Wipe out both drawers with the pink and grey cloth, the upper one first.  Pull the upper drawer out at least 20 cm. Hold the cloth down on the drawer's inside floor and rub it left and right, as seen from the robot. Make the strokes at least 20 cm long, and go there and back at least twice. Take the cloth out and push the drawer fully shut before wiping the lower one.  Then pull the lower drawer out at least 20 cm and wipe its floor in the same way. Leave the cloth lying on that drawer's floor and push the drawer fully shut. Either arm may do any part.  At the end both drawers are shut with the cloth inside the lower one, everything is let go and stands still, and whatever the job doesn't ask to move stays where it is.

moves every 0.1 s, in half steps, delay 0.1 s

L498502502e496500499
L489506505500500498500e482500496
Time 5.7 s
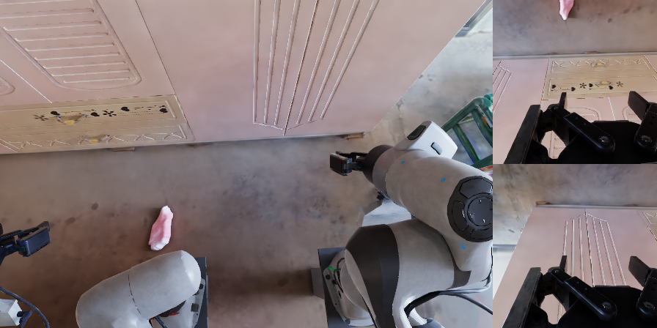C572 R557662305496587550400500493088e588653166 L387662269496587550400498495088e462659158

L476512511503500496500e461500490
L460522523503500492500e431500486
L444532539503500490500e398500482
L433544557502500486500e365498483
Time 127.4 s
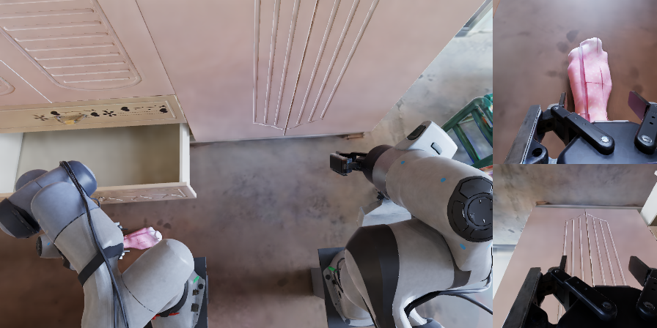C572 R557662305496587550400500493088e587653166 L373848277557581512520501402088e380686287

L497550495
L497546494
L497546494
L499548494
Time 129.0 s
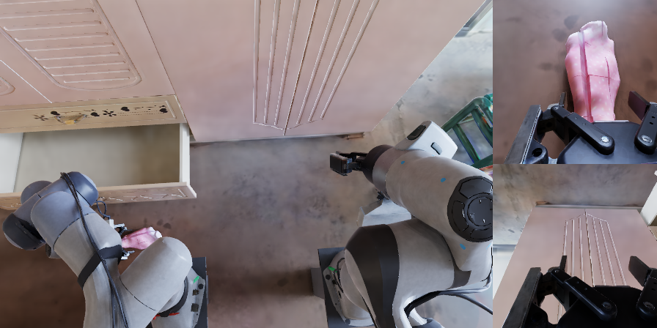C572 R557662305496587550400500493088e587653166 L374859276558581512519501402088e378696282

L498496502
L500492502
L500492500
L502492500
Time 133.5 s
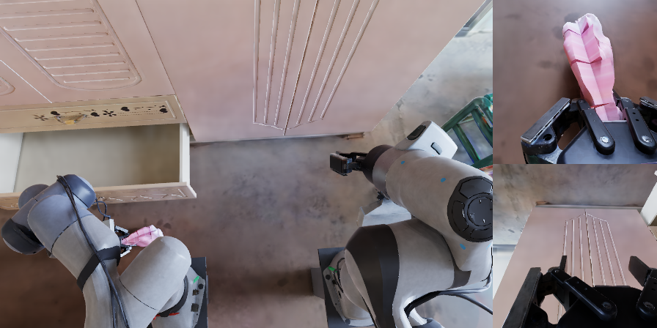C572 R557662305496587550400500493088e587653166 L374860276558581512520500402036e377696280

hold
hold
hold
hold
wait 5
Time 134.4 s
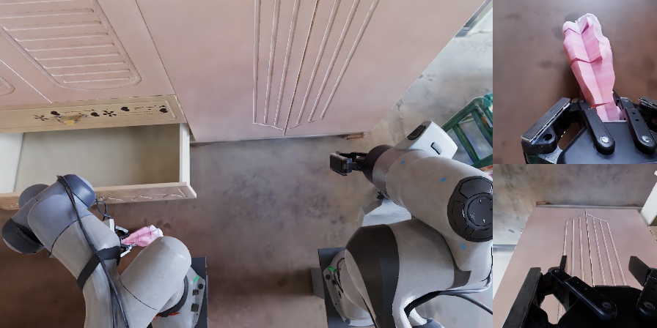C572 R557662305496587550400500493088e587653166 L374860276558581512520500402035e377696280

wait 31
L500478500
L500456500
L506414501500502502490
L512376502499502504490
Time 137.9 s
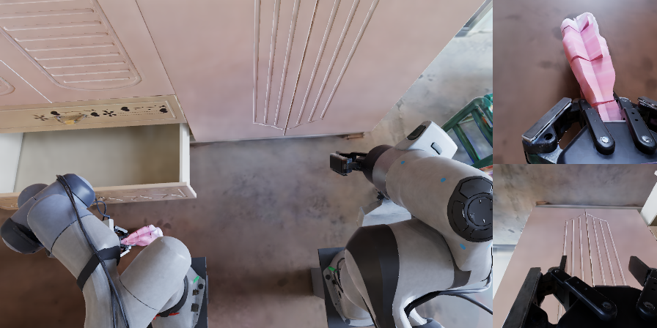C572 R557662305496587550400500493088e587653166 L374858276558581511520500402033e377693281

L526350504499504510490
L536336503498506514490
L548334503499506518490
L554334502497506518490
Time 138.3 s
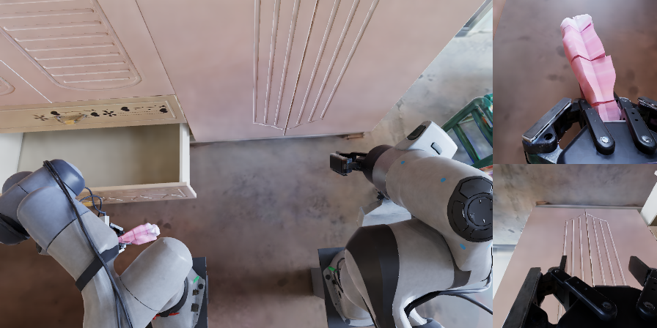C572 R557662305496587550400500493088e587653166 L375841277555583509516500401033e378676285

L552338501497506518490
L548340503498504516490
L540340504500504514490
L534340505502502514490
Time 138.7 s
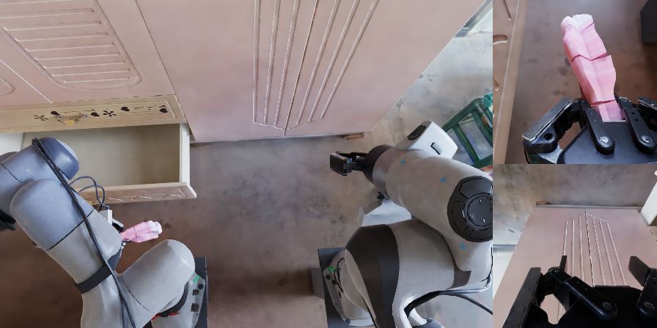C572 R557662305496587550400500493088e587653166 L382819277549587505512499401033e386652288

L527342506502502514490
L525342508500500512490
L523340507500500512490
L521340509499500510490
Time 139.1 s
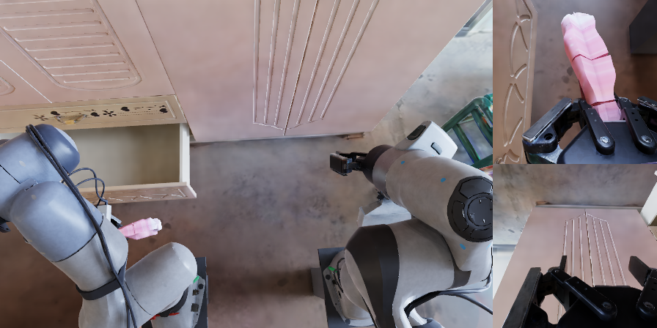C572 R557662305496587550400500493088e587653166 L387798278544590505509501400032e398631284

L520338515499500510490
L521338523499498510490
L519348549501498510490
L520356574505496511490
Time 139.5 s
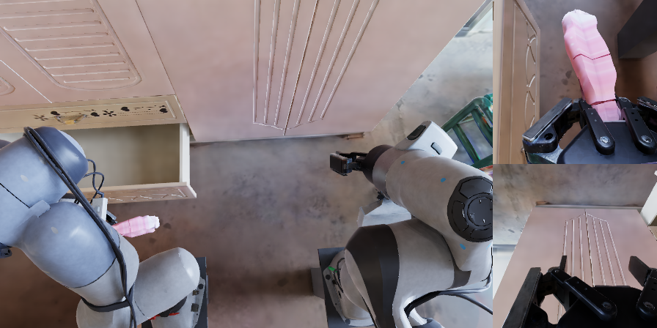C572 R557662305496587550400500493088e587653166 L389777278540592501506498400032e413612273

L511388594505496511490
L504418602505494509490
L494444598503494508490
L484468597499496508490
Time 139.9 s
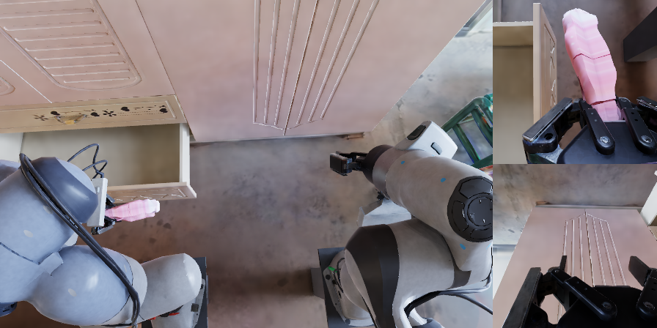C572 R557662305496587550400500493088e587653166 L393761290537593503506501400031e424602258

L476480602497496508490
L469486609497496508490
L464492614497496508490
L461500616497494508490
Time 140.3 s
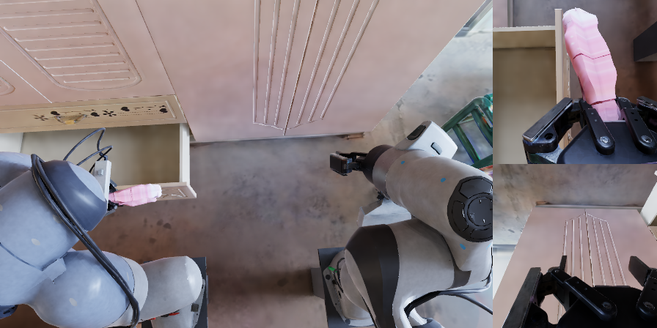C572 R557662305496587550400500493088e587653166 L394758302534594504505502400031e426601258

L461506616495494507490
L465510620495494507490
L466510625495494505490
L468510625497492506490
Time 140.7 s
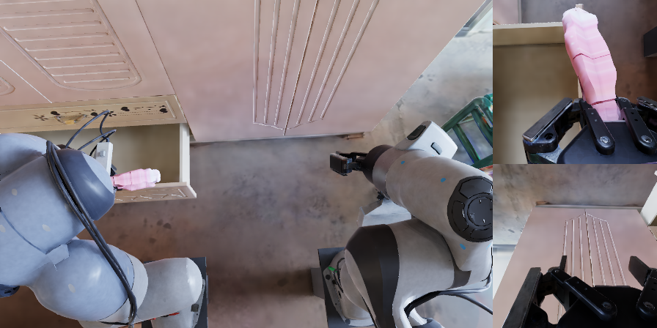C572 R557662305496587550400500493088e587653166 L392757316531595503504502400031e427603264

L468516625497492506490
L468522627497492506490
L471526623497492504490
L472546615497492504490
